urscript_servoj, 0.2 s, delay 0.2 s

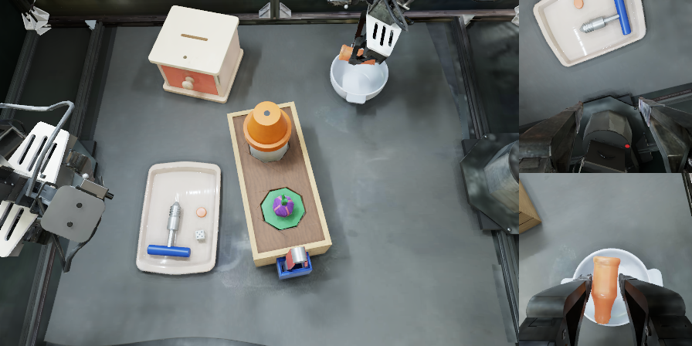R joints -43 -1 26 14 47 -34, 234 -157 114, 9 34 -93, 97 -26 -1, 27. L joints -37 -25 25 9 89 -17, -102 275 222, 12 -10 -99, -92 35 -15, 57. Camera -249 1 696, 37 4 -93, 2 -100 -4
servoj([-0.7514, -0.0247, 0.4591, 0.2388, 0.8158, -0.6015]) # right
rq_move(138) # right
servoj([-0.6502, -0.4389, 0.4405, 0.1612, 1.5595, -0.2965]) # left
rq_move(6) # left

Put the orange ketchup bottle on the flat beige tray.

servoj([-0.4985, 0.1261, 0.0201, 0.1347, 1.0570, -0.3440]) # right
rq_move(232) # right
servoj([-0.6494, -0.5175, 0.4869, -0.0111, 1.5956, -0.0393]) # left
rq_move(2) # left
